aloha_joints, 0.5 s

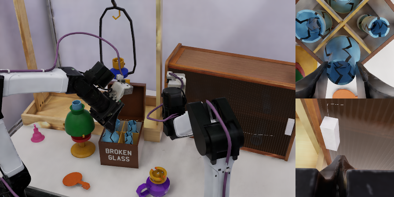R joints 34 100 53 36 23 3, 448 -77 178, 97 19 -17, 20 -98 0, 0. L joints -34 84 66 -38 -1 0, 291 109 157, 46 -31 -83, -55 -83 0, 33. Camera -545 -301 884, 79 26 -55, 31 -95 0
[-0.600, 1.463, 1.159, -0.668, -0.009, -0.005, 0.39, 0.588, 1.738, 0.932, 0.631, 0.397, 0.060, 0.00]

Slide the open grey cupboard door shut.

[-0.590, 1.472, 1.093, -0.587, 0.007, -0.004, 0.12, 0.588, 1.738, 0.932, 0.631, 0.397, 0.060, 0.00]
